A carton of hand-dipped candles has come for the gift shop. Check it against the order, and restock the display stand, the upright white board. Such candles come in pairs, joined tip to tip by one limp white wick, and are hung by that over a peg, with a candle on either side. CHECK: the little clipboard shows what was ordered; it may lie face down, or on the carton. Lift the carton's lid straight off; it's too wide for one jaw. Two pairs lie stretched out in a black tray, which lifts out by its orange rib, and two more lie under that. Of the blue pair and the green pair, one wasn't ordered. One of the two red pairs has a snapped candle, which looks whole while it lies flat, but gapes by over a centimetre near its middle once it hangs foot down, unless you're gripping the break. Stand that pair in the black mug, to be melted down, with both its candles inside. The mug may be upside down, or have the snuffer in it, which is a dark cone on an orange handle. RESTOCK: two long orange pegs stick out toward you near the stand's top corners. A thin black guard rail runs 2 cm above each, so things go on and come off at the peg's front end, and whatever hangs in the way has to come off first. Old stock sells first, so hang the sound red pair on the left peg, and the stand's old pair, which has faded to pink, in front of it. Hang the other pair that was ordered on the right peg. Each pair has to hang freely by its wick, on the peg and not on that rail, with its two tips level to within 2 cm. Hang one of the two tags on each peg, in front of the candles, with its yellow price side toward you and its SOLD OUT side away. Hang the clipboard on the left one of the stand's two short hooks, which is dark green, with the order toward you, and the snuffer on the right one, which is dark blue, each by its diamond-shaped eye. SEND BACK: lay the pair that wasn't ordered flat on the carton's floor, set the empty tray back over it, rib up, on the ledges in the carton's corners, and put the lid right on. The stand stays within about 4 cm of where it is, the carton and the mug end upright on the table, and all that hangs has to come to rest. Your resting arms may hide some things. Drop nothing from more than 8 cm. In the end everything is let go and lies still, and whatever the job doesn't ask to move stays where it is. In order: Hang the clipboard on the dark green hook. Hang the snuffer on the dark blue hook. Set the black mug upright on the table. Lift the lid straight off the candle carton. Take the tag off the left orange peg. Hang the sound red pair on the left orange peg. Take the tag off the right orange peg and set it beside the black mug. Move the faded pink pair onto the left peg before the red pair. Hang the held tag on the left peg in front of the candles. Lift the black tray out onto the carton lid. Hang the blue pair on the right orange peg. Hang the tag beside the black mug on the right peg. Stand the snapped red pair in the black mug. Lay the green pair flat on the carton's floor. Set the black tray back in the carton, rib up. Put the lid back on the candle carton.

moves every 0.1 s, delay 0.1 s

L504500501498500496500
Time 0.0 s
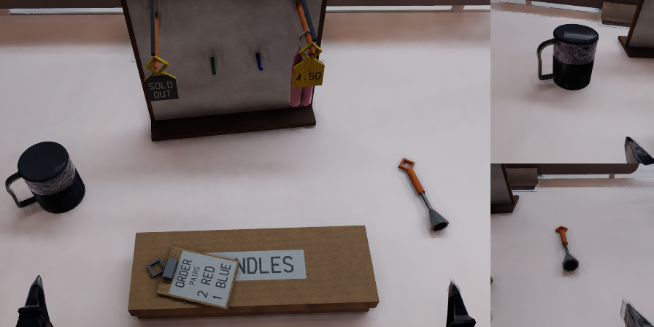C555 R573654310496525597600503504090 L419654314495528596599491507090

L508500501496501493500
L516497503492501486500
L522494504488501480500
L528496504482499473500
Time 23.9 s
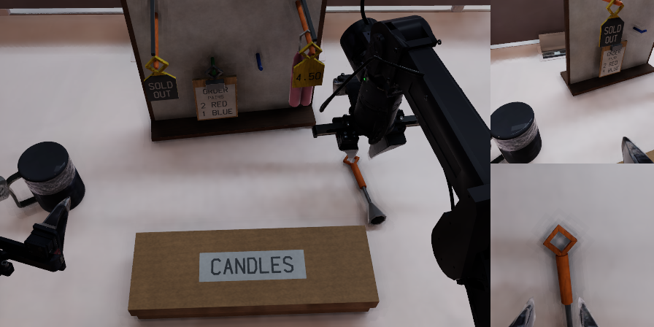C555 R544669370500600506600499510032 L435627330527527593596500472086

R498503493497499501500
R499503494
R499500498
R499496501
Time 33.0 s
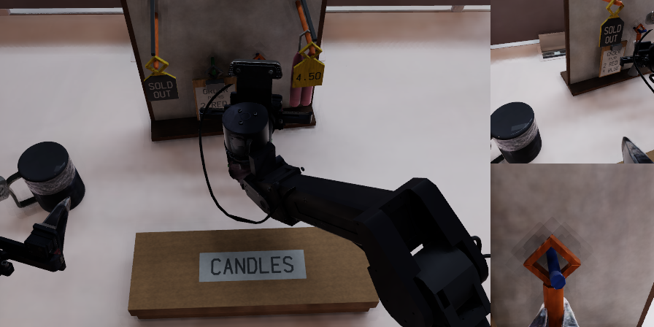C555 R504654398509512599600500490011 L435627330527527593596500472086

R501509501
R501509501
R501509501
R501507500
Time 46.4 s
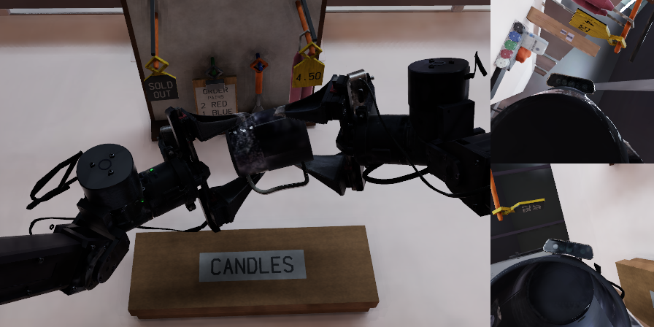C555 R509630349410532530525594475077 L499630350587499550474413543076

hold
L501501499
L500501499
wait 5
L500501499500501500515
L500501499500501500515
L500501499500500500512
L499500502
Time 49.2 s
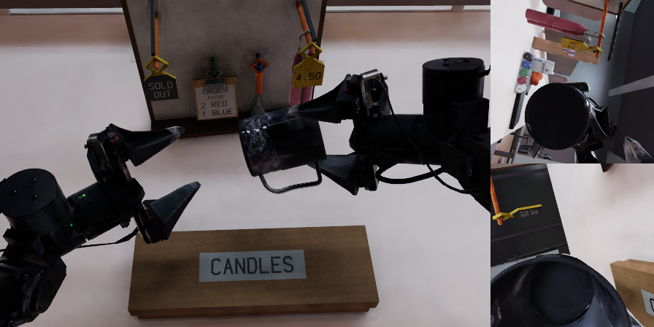C555 R514630349411534532527593474077 L476630345581502559489402518089

R543512507510509480490 L470502492523488528500
R555518510511510472490 L469503492521489529500
R562522511512510467490 L469503492520489530500
R566524510509507464490 L469504492519490531500
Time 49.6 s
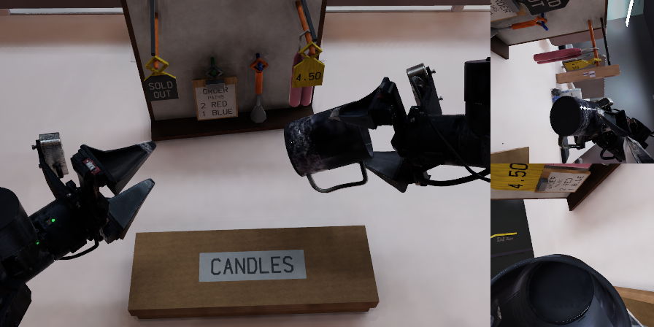C555 R529633351424548543544588480077 L467628342571507570517402492089

R566524509507505462490 L469505491517490532500
R566523509503502461490 L469505491516491533500
R566526508499500461490 L469505491514492534500
R566526507495497461490 L469505491512492535500
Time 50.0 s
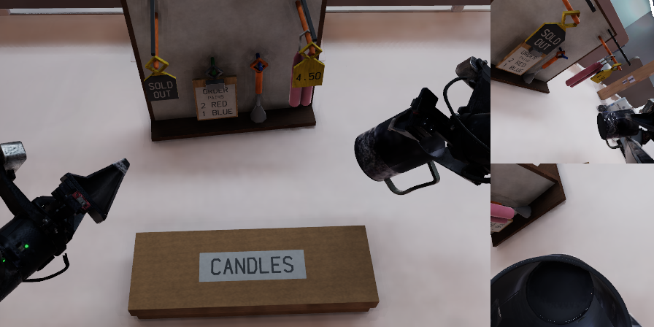C555 R557641356460574554581557483077 L454626337556513582559424472089

R565525506492495462490 L469505491511493536500
R556526504491495467490 L469505491510494536500
R549528502491495472490 L469503491509494537500
R534531501493496481490 L473501492507495533500
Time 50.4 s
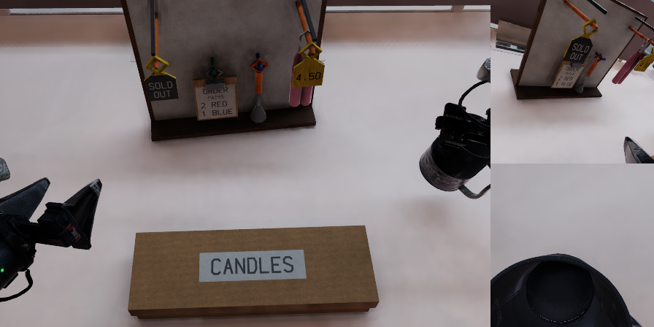C555 R579650359493588546598516485077 L443626333540520589587462469089

R523532501495497487490 L475502493505496530500
R511530501497499493490 L482503495502497522500
R506528501499500496490 L488503496501498516500
R504520502 L494502498500499508500
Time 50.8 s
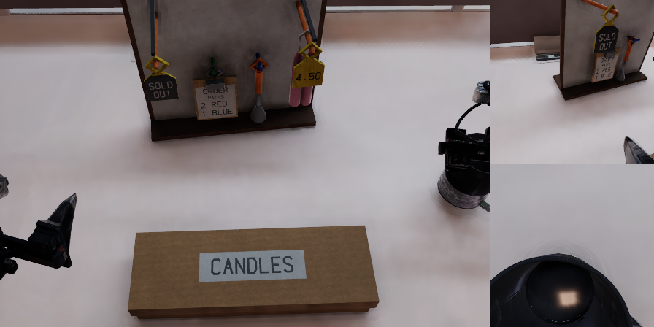C555 R586661359503591541599502488077 L436626330528525593596495472089

R503515502 L497502500499499503500
R503510502 L498501500
R503507501
R503505500
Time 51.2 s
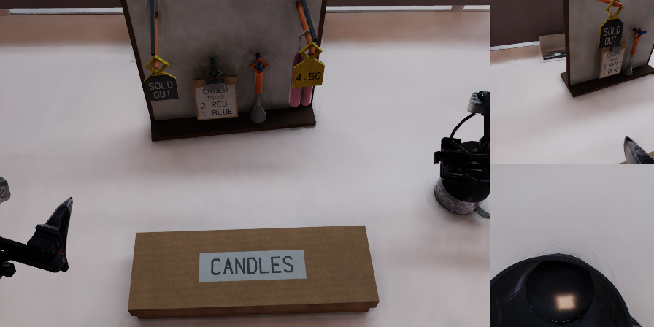C555 R586665359503591542599502488077 L435627330526526593596500473089

R503505499
R503505498
R503505498
R503505498
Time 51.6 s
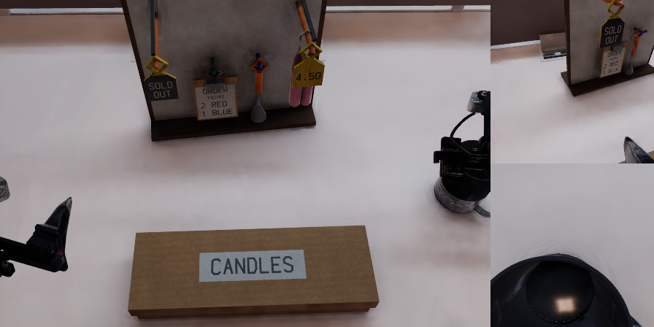C555 R586665360503590542599502489077 L435627330526527593596500473089

R502505498
R502504497
R502504497
R502504497
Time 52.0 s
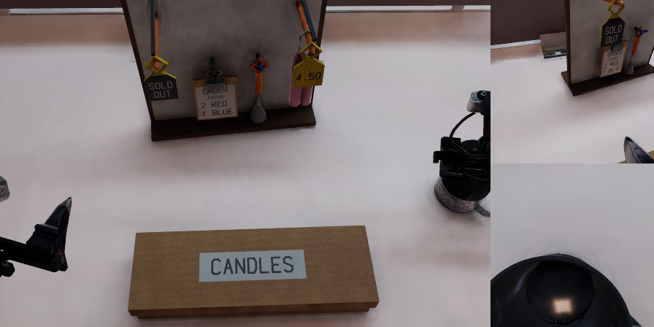C555 R586665360504590543599501488077 L435627330526527593596500473089

R502504497
R502503498
R501502499499500500514 L502503499498502503468
R500500500500500500513 L503506499496504506468
R500497500500500500511 L507514497492509512480
R498489501 L510520495488514516500
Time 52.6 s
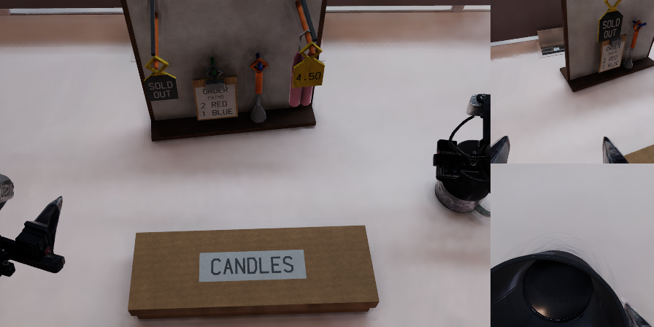C555 R587667359505591541599500488088 L435628330527531591595503470058

R498481502 L513527492484520521500
R498474503 L515531490482524523500
R498466503 L516533488482528523500
R497463502 L517534487483530521500
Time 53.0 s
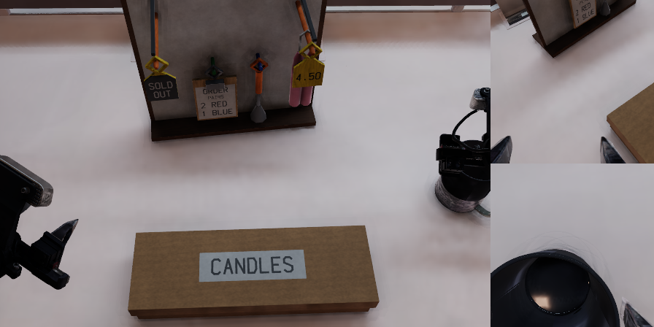C555 R587662359505591541599500488088 L440637328537556574582517446057

R494467497500495501500 L517534486484532518500
R492472494499492500500 L517533485484534515500
R484482487498483500500 L518532484485536511500
R478488483497476501500 L518532483485537508500
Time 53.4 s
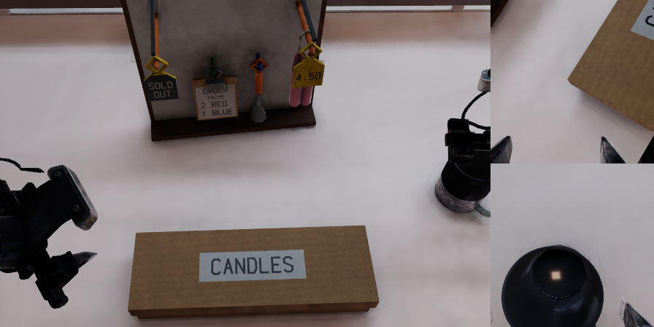C555 R586653358504592539600498494088 L445649325545578543551517416057

R471491478497467502500 L517529484486534504500
R468493474496462501500 L515525485488531501500
R466492472497460502500 L512517487491523499500
R465493471498460503500 L509511488494516499500
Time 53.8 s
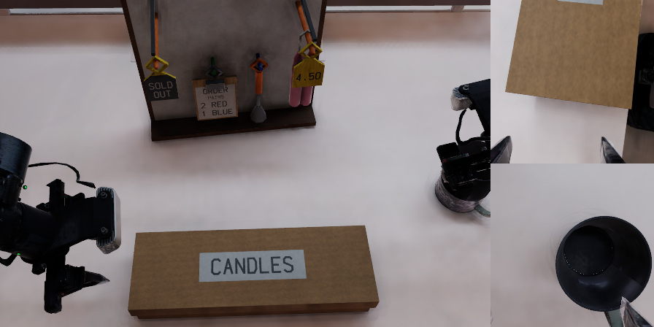C555 R577652350490594532595499532088 L450660321550586510513504401057

R465497470500460505500 L506504491496509498500
R465500470501459506500 L504501493497504498500
R465505470502459507500 L503500494498502498500
R464509470504460509500 L503500495
